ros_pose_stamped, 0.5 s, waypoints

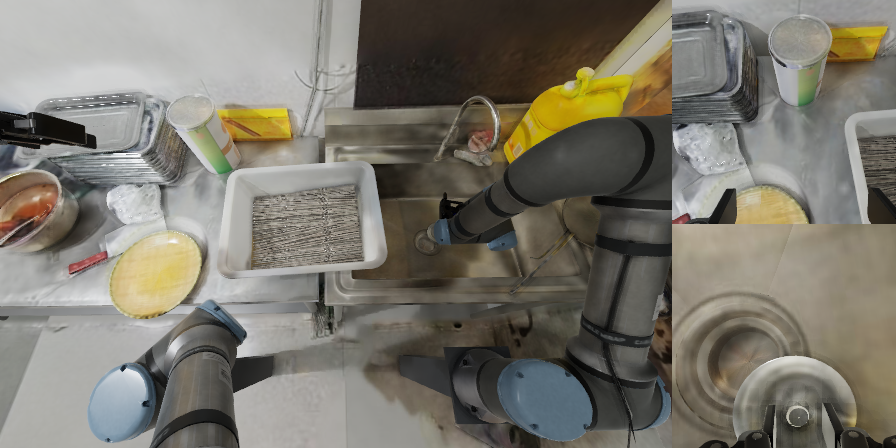R 499 -419 -217, 4 22 -97, 99 -17 0, 35. L 381 421 427, 49 0 -87, -2 -100 -1, 88. Camera 80 -8 757, 42 0 -91, -1 -100 -1
right_pose: {position: {x: 0.4994, y: -0.4191, z: -0.2174}, orientation: {x: -0.760, y: -0.640, z: -0.088, w: 0.073}}
right_gripper: {position: 0.0346}
left_pose: {position: {x: 0.3810, y: 0.4213, z: 0.4275}, orientation: {x: -0.968, y: 0.010, z: -0.252, w: 0.002}}
left_gripper: {position: 0.0876}

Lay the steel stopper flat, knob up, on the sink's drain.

right_pose: {position: {x: 0.4984, y: -0.4176, z: -0.2235}, orientation: {x: -0.760, y: -0.640, z: -0.087, w: 0.073}}
right_gripper: {position: 0.0001}
